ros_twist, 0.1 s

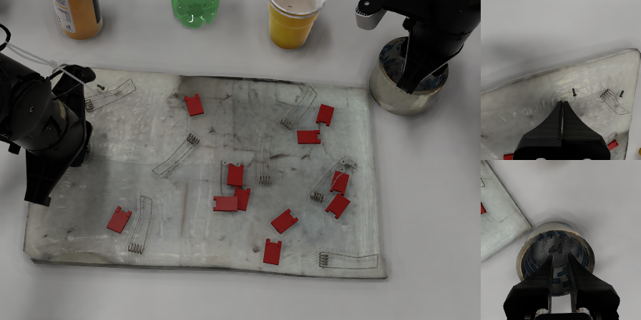R 461 -255 41, 9 1 -100, 84 -54 7, 16. L 342 142 27, 26 -12 -96, 93 -23 28, 0. Camera -3 4 710, 44 -6 -89, 0 -100 7

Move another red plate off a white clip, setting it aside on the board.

right_twist: {linear: {x: -0.002, y: 0.000, z: 0.019}, angular: {x: 0.00, y: 0.00, z: 0.00}}
right_gripper: {position: 0.015}
left_twist: {linear: {x: 0.000, y: 0.004, z: -0.002}, angular: {x: 0.00, y: 0.00, z: 0.00}}
left_gripper: {position: 0.000}
